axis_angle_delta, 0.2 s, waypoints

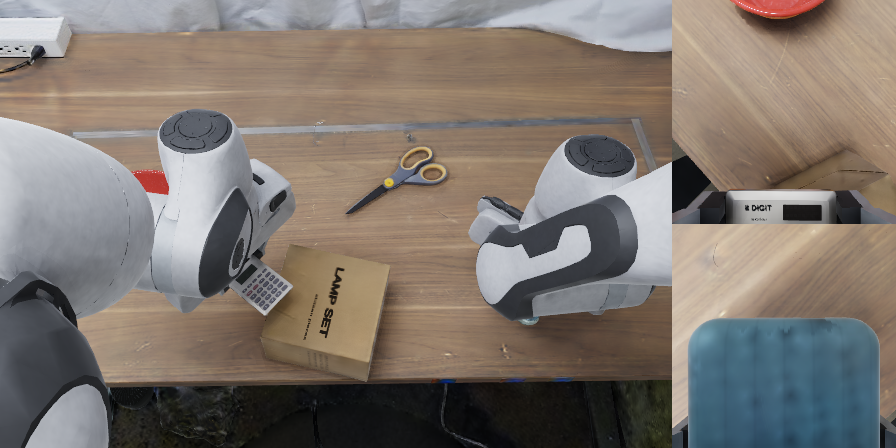R 410 -240 92, -1 -1 -100, -64 -77 1, 75. L 415 163 139, 0 -1 -100, 75 -67 0, 54. Camera 25 43 876, 53 -1 -85, -3 -100 0

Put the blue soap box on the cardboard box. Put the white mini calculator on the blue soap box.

right position: -0.7 4.0 3.3; rotation: 0.15 -0.13 0.98 3.4; gripper: 3.4
left position: -1.1 1.9 0.7; rotation: 0.06 -0.01 -1.00 8.5; gripper: 1.3
